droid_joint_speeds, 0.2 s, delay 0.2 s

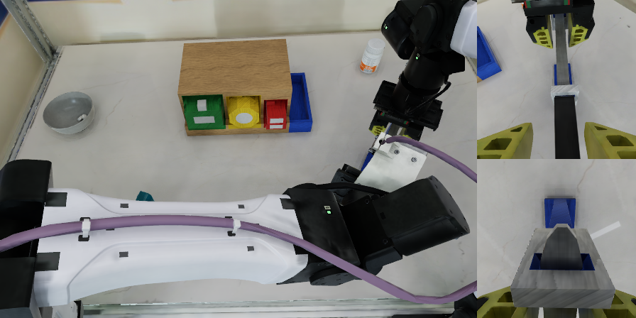R joints 11 102 85 -73 -1 42, 318 -241 120, -1 2 -100, -50 -86 -1, 23. L joints -80 108 84 -21 -39 -29, 193 -163 177, 72 -41 -56, -53 -85 -5, 35. Camera -41 14 619, 54 4 -84, -1 -100 -5

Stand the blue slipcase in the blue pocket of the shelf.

[-0.01, -0.03, 0.29, -0.31, 0.00, 0.00, 0.44, 0.00, -0.42, -0.42, -0.22, 0.04, -0.10, 0.24]
